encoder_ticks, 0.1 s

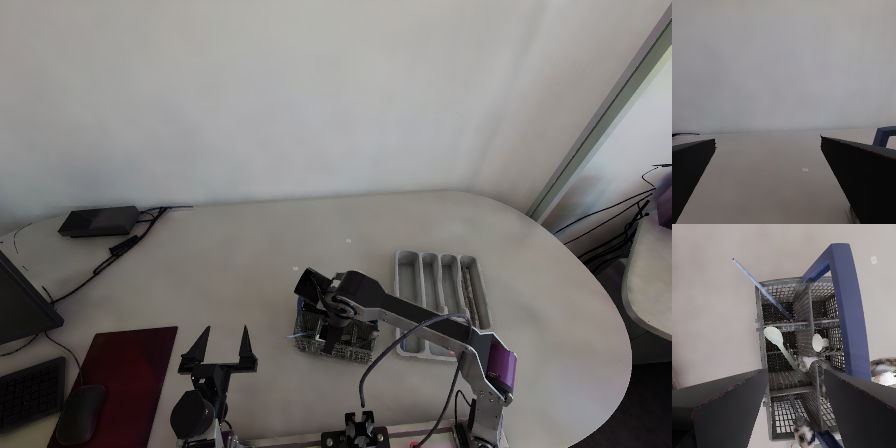R joints 59 107 103 -72 8 -13, 240 31 217, 25 11 -96, 91 -36 20, 44. L joints 4 0 2 -1 8 0, 236 284 224, 100 -6 3, -6 -100 -2, 87. Camera -56 38 906, 66 -4 -75, -8 -100 -2
2715,3261,3222,1227,2138,1903,44,2095,2053,2071,2040,2141,2048,87

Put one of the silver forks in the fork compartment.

2715,3261,3222,1227,2137,1902,43,2095,2053,2071,2040,2141,2048,87
